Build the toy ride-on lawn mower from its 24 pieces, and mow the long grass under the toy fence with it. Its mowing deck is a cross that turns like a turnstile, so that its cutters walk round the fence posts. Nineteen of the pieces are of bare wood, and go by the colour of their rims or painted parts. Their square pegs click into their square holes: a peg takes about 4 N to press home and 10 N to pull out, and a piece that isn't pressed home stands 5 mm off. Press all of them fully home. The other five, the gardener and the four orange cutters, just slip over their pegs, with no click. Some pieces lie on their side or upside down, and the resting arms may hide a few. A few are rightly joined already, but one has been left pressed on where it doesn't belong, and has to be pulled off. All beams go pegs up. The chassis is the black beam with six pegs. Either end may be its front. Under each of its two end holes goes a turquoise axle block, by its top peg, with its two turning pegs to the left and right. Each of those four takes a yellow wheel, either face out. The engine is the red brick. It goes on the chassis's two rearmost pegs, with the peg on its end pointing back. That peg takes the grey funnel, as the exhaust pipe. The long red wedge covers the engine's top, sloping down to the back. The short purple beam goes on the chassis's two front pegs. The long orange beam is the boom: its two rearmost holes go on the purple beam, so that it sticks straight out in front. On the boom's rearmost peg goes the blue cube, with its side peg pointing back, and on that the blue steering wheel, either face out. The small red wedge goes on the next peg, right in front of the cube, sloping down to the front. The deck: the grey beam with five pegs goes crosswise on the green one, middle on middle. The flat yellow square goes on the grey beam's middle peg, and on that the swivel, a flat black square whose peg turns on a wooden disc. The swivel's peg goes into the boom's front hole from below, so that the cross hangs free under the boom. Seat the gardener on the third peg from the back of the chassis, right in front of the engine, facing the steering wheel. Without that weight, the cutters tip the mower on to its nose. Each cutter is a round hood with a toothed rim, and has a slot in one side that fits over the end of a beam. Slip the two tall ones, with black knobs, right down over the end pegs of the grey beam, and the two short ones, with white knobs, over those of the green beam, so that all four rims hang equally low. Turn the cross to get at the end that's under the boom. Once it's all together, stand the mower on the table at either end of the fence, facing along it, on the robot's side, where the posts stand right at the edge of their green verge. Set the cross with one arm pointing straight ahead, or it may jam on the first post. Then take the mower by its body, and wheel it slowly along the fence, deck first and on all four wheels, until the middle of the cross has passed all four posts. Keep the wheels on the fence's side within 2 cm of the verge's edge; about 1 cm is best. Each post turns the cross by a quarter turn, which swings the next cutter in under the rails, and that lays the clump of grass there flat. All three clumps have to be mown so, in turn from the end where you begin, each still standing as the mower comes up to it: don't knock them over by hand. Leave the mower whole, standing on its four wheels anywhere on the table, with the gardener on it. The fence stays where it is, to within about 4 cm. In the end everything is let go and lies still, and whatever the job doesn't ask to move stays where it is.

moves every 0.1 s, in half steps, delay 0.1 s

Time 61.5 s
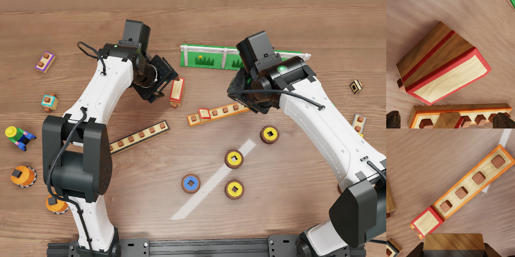C570 R529685339482593531586530458031 L485702353543587522571452552058

L493492473540524531500
L490492472541524533500
L490492472539522533500
L490492472539522533500
L491492473539520535500
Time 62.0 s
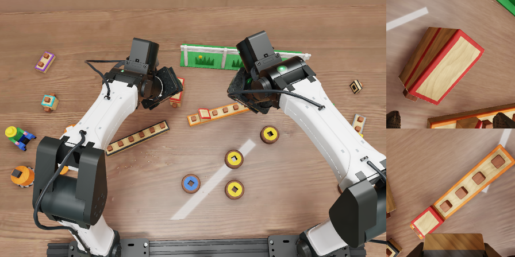C570 R529685339482593531586530458031 L486702350536585539584452526058

L490494472541520535500
L488494472541518535500
L486496471539518535500
L486496471539516535500
L487496473540514537500
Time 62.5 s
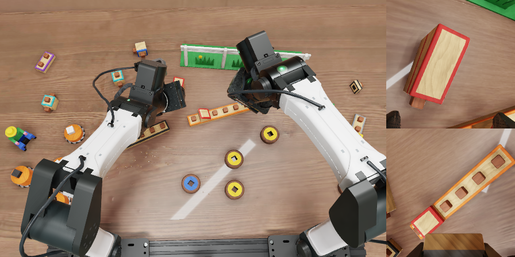C570 R529685339482593531586530458031 L487701347530576557592462502058

L486498471540512537500
L484498472540512537500
L484500472540510537500
L484500472542508536500
L483512474540506537500
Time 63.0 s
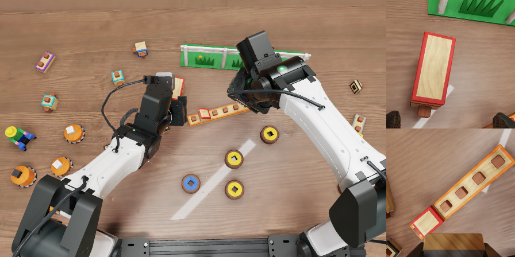C570 R529685339482593531586530458031 L488700344526561575596480483058

L479520475535502535500
L478522480523498530500
L478528486510496524500
L481530494504494518500
L484528497500494513500
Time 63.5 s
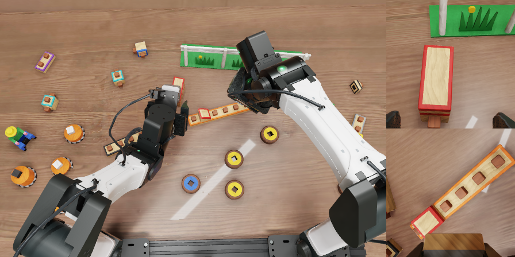C570 R529685339482593531586530458031 L487701343522549584597495478058

L485528499499494511500
L487524500501494510500
L487518500501494508500
L486514496500494506500
L486506496502494506500
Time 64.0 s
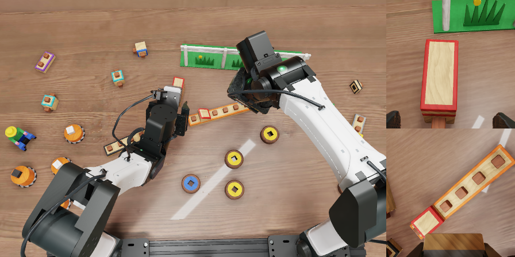C570 R529685339482593531586530458031 L487705344520550584598497478058

L488504496502494506500
L487506494500496506500
L487506494500494506500
L489506493499496504500
L491508492
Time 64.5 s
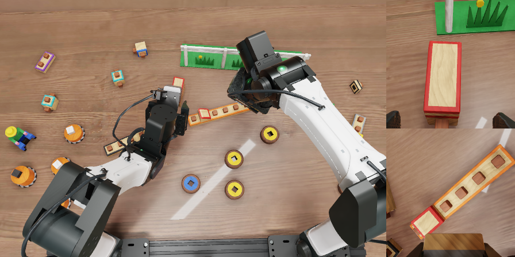C570 R529685339482593531586530458031 L486705344518550585598499480058

L496506493
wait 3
L503496501
L503496501
L503496501
L503496501
L503496501
L503496501
L503496501
L503496501
L503496501
L503496501
L503496501
L503496501
L503496501
hold
L505506528
L508516554
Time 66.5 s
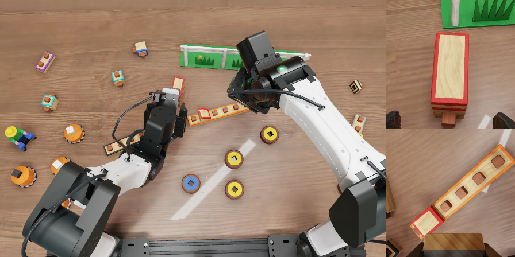C570 R529685339482593531586530458031 L485706344517550585598500480058

L509518558
L507528552
L500528551
L500528549500500500500
L498528543
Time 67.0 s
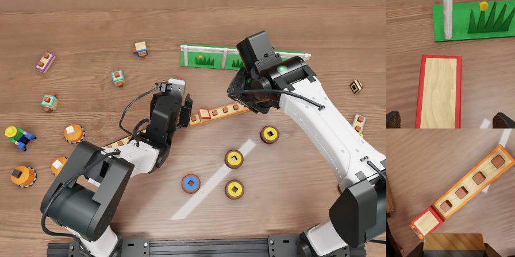C570 R529685339482593531586530458031 L489709353518550585598500479058

L498526537
L497522535
L496520531
L495518529
L493516523
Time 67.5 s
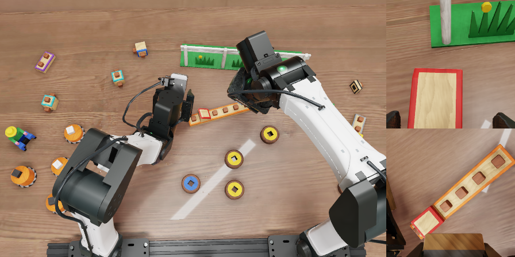C570 R529685339482593531586530458031 L490712357519550585598501478058

L491516518
L491512516
L495512510
L498512505497500499500
L499512503
L499512503498500501493
L497512503498500501493
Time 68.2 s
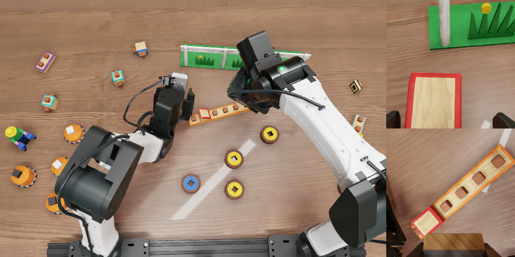C570 R529685339482593531586530458031 L490712358519549585598500478055

L495512504
L495512504
L495512504
L497512503
L499512503497500499494
L499508503499500498494
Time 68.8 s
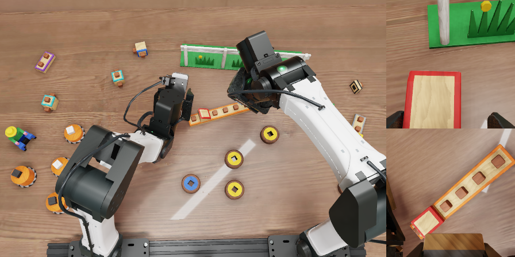C570 R529685339482593531586530458031 L490714358519550584597501478049

L497502503
L497500503
hold
hold
L498498501500500500495
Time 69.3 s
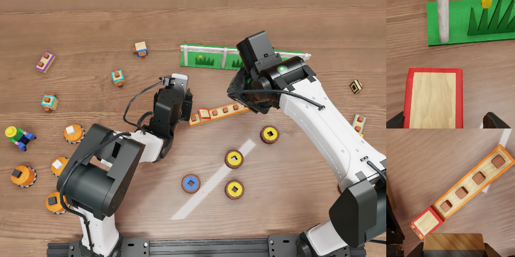C570 R529685339482593531586530458031 L490714358520550584597500477046

L498498501500498500495
hold
hold
hold
hold
L500498500500500500460
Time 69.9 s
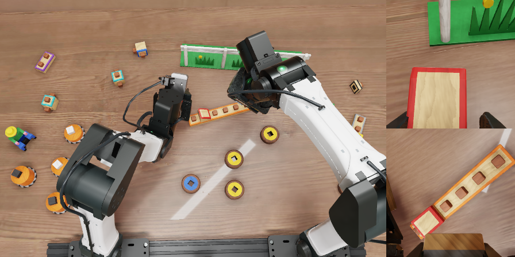C570 R529685339482593531586530458031 L490714358519550584597500477042

L502498499500500500460
L502498499500500500470
L503498501500500500470
L503498501500500500470
hold
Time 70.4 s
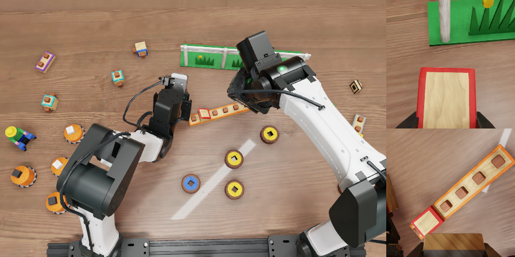C570 R529685339482593531586530458031 L490714358519550584597500477031

hold
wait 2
L502474506504500499490
L504452511508500497490
L499432511503498497490
L494414513500498494490
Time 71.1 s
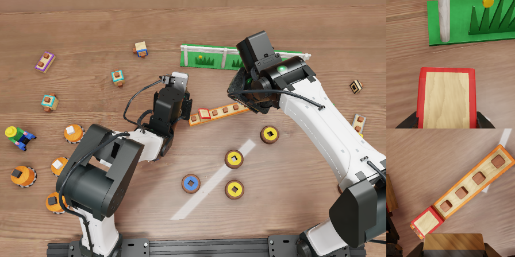C570 R529685339482593531586530458031 L490714358519554582597501477031

L496408506489498491490
L496414499478496491490
L495420487470496487490
L498420482469496483490
L495430468468492481490
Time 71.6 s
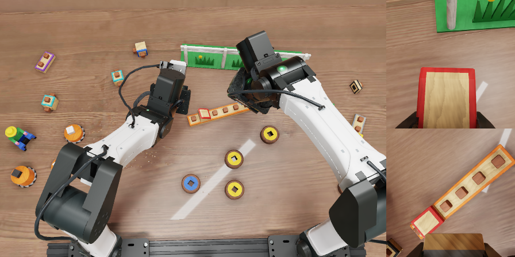C570 R529685339482593531586530458031 L488704353515574566598497481031

L495438460468492481490
L492454446466490480490
L488464441464488481490
L487468437464486483490
L489470436464484483490
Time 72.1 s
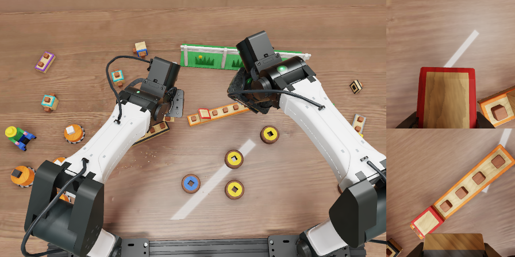C570 R529685339482593531586530458031 L484700339514591539599488491031

L490472438466482482490
L490474438464480483490
L487476437465478484490
L489478436465476484490
L490482438466474486490
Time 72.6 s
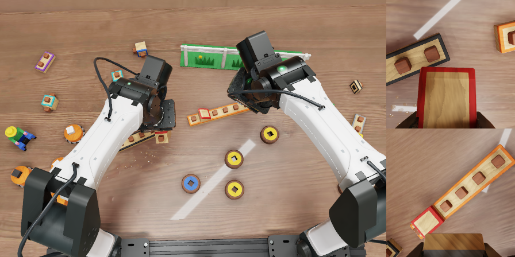C570 R529685339482593531586530458031 L479699323515598511598484508031

L488482441466474486490
L490488446466472488490
L491494450465472489490
L497510459463470491490
L497526467461470492490
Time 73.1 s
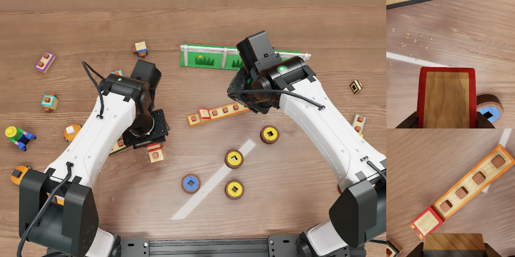C570 R529685339482593531586530458031 L475698310517598487595487528031

L500546477458468493490
L502554480458468493490
L504538488468476494490
L507534489473480494490
L506530494475482496490
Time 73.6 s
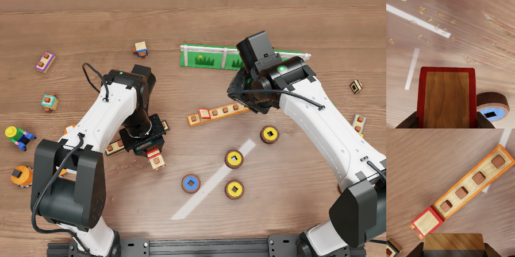C570 R529685339482593531586530458031 L474707307521592468589495545031

L505532496475482496490
L504528494479482494490
L505522496485486494490
L505518496490490495490
L505520496492492496490
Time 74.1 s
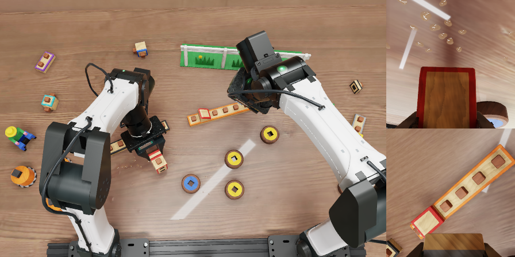C570 R529685339482593531586530458031 L475712306524588460586500551031

L504522499492492496490
L502524495492494496490
L502522493492494496490
L502514493494494496490
L501510489492494496490
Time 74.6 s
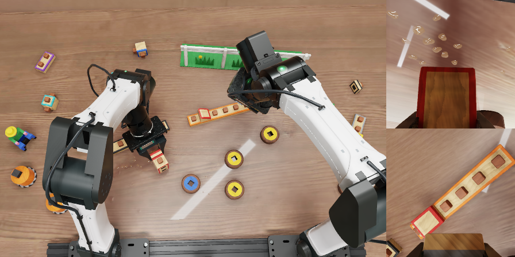C570 R529685339482593531586530458031 L475714307525588460585500552031

L501510489492494496490
L501510489493496498490
L501510489493496498490
L501510489493496498490
L499508490495498498490
L499506492
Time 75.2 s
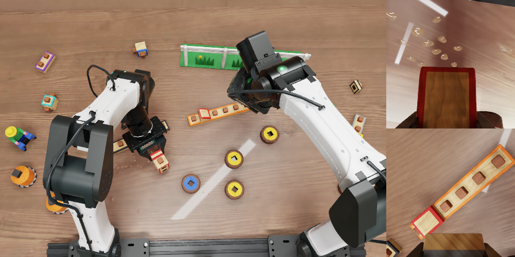C570 R529685339482593531586530458031 L475715307527587458584500554031

L500502494
hold
hold
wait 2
R494484502503500501490 L497510492498500501490
R491470503 L495518487494500502490
